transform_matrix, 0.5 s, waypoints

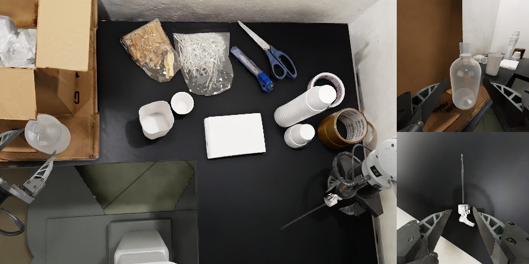R 116 -459 35, -33 11 -94, 90 35 -27, 53. L 266 208 97, 76 -60 -25, -62 -78 0, 82. Camera 145 -2 921, 16 -15 -98, -5 -99 14
right matrix: -0.296 0.897 -0.328 0.116 0.931 0.348 0.110 -0.459 0.213 -0.273 -0.938 0.035; gripper: 0.053
left matrix: 0.194 -0.624 0.757 0.266 -0.159 -0.781 -0.604 0.208 0.968 -0.003 -0.251 0.097; gripper: 0.082

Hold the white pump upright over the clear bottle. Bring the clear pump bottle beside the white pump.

right matrix: -0.294 0.897 -0.330 0.113 0.932 0.345 0.108 -0.459 0.211 -0.275 -0.938 0.023; gripper: 0.038
left matrix: 0.196 -0.624 0.757 0.283 -0.155 -0.782 -0.604 0.194 0.968 0.001 -0.250 0.092
